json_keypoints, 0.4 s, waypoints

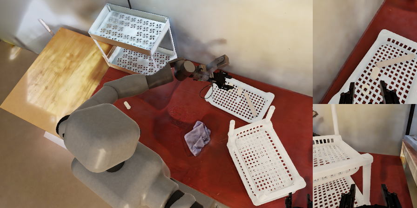R 282 -518 125, 91 40 -9, 41 -91 0, 52. L 611 -61 86, 46 -63 -62, -81 -59 0, 51. Camera 0 -347 1240, 25 41 -88, 57 -80 -20
{"right": {"points": [172.6, -566.9, 136.3, 267.3, -485.8, 125.3, 296.3, -551.2, 125.3]}, "left": {"points": [555.2, 15.1, 160.3, 582.2, -82.0, 86.1, 639.1, -40.2, 85.8]}}

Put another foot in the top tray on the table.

{"right": {"points": [172.5, -566.9, 136.2, 267.3, -485.7, 125.3, 296.4, -551.6, 125.3]}, "left": {"points": [532.4, 85.3, 171.7, 577.0, -6.4, 98.9, 631.4, 38.5, 110.9]}}
